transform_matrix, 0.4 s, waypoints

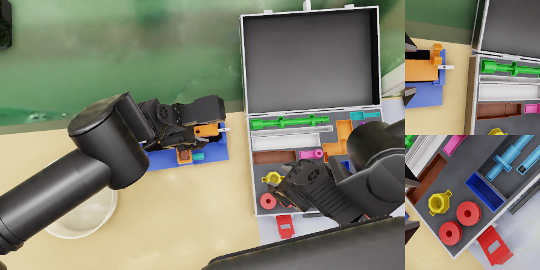R 183 -118 121, 19 15 -97, -60 80 1, 39. L 325 26 88, -5 -48 -88, -100 7 1, 41. Camera 190 50 904, 15 -3 -99, -22 -98 0
right matrix: -0.781 -0.596 0.188 0.183 -0.578 0.803 0.146 -0.118 -0.238 0.006 -0.971 0.121; gripper: 0.039
left matrix: -0.058 -0.997 -0.049 0.325 -0.873 0.074 -0.481 0.026 0.483 0.015 -0.875 0.088; gripper: 0.041

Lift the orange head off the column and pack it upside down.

right gripper: 0.040
left matrix: -0.060 -0.997 -0.042 0.325 -0.873 0.073 -0.481 0.024 0.483 0.008 -0.875 0.088; gripper: 0.000
